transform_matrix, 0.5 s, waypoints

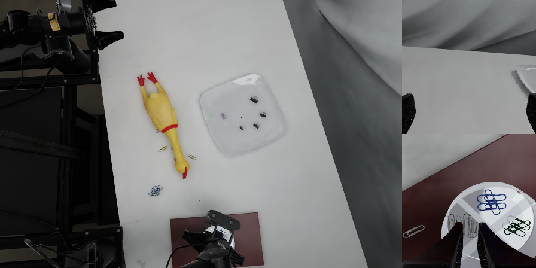R 315 -329 48, 1 0 -100, 81 -58 1, 13. L 182 309 196, 98 5 -18, 6 -100 5, 100. Camera 319 -160 757, 4 19 -98, 98 -21 0
right matrix: 0.583 0.813 0.009 0.315 0.813 -0.583 -0.001 -0.329 0.005 0.007 -1.000 0.048; gripper: 0.013
left matrix: 0.179 0.059 0.982 0.182 0.056 -0.997 0.050 0.309 0.982 0.046 -0.182 0.196; gripper: 0.100

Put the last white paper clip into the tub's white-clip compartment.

right matrix: 0.909 0.417 0.013 0.289 0.417 -0.909 0.000 -0.319 0.012 0.006 -1.000 0.064; gripper: 0.022
left matrix: 0.179 0.059 0.982 0.182 0.056 -0.997 0.049 0.309 0.982 0.047 -0.182 0.196
